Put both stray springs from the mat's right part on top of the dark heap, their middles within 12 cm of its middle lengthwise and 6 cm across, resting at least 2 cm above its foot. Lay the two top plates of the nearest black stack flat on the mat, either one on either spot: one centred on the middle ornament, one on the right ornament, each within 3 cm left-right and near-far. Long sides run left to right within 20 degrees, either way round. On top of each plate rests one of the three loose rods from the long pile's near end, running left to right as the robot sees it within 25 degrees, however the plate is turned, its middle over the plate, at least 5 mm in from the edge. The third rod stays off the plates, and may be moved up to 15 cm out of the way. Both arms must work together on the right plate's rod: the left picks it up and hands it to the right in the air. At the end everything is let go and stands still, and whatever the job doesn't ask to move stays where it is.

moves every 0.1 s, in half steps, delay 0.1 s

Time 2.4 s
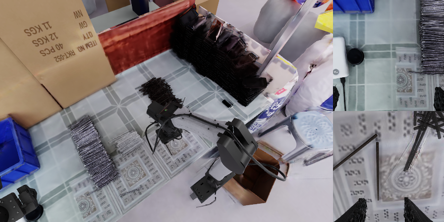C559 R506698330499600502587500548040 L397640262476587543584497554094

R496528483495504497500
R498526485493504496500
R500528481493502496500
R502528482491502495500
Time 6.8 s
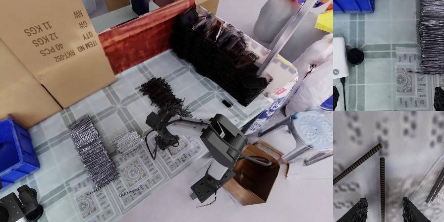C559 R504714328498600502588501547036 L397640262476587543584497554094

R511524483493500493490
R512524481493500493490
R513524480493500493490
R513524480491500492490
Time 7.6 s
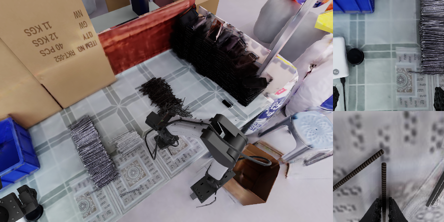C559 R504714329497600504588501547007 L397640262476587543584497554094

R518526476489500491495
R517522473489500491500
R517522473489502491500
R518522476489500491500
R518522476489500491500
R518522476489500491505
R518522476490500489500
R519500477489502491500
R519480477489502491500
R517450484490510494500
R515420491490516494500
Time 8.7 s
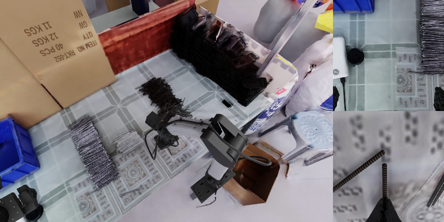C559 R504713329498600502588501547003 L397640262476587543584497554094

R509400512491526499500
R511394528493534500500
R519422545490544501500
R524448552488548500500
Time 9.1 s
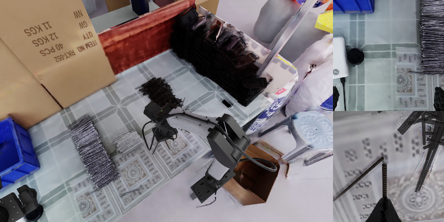C559 R501699337493600505594504535003 L397640262476587543584497554094

R523476531486538496500
R518492535484538495500
R513496543485540498500
R510494537487534499500
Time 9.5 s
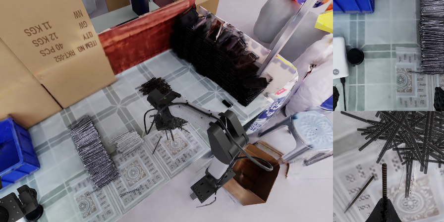C559 R502696346492600504598507517003 L397640262476587543584497554094

R510492549489538503500
R506492551489540503500
R506494544489534503500
R507494549489538503500
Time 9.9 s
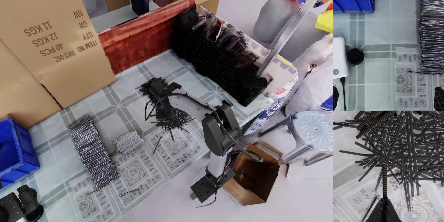C559 R503695356490599506600510501003 L397640262476587543584497554094

R506494551487540502500
R504494543489534503500
R505496548489538503500
R507498549486542503500
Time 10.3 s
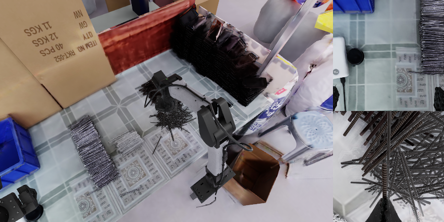C559 R502694367488599508598513483003 L397640262476587543584497554094

R504498543487536502500
R508502547487538502500
R509504543486538503500
R506504539486534503500
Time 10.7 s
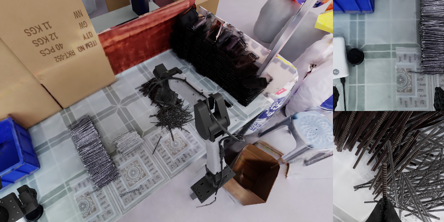C559 R502694377486599510594516469003 L397640262476587543584497554094

R510520530487530502500
R509530515486526500500
R507536511487522499500
R505532515490518501500
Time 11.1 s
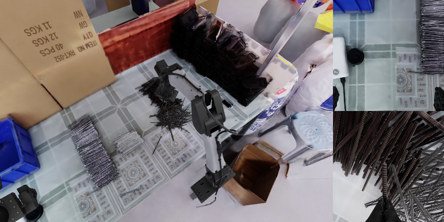C559 R502697384486599510588517456003 L397640262476587543584497554094

R503520514494514501500
R503516514496512502500
R500516514496510502500
R500520514496510502500
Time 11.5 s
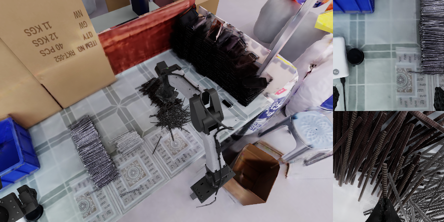C559 R503699385487599509586516452003 L397640262476587543584497554094

R502524513496508502500
R502522513496508502500
R501520510496508502500
R501520506494508501500
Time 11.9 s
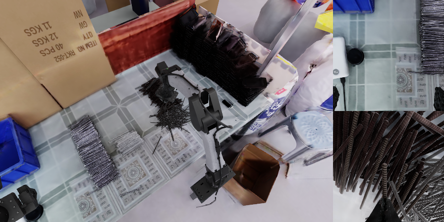C559 R502701387486599509585517451003 L397640262476587543584497554094

R502516504494506501500
R503512502494506501500
R504512500494504501500
R504512500494504501500
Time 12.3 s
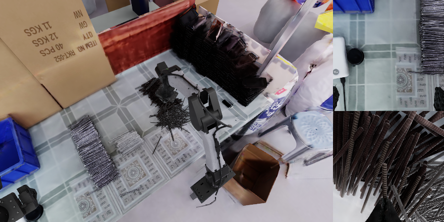C559 R502702387486598510585517450003 L397640262476587543584497554094

R503512499496504500500
R504512498494504499500
R504512498494504499500
R504512498493504500500
R504512498493504500500
R504512498493504500500
R504512498494504499500
R504512498494504499500
R504508498496504500500
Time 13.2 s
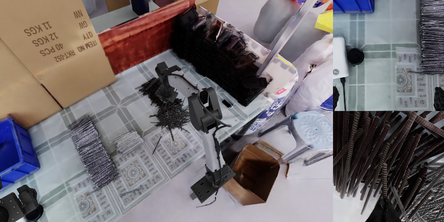C559 R502703387486599509585517450003 L397640262476587543584497554094

R504504498496504500500
R504502498
R504502498
R503502499
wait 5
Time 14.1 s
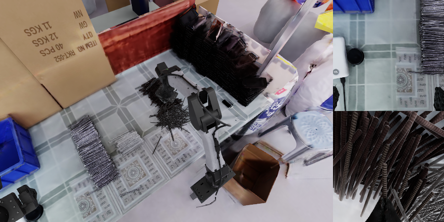C559 R502703388486599509584517449003 L397640262476587543584497554094

R502502497
R503502495
R501500494
R501500494
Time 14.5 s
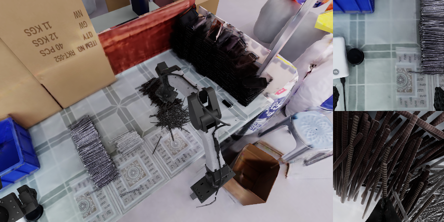C559 R502703388486599509584517448003 L397640262476587543584497554094

R503500495498500499514
R503500495498500499513
R503500495498500499509
R503500495
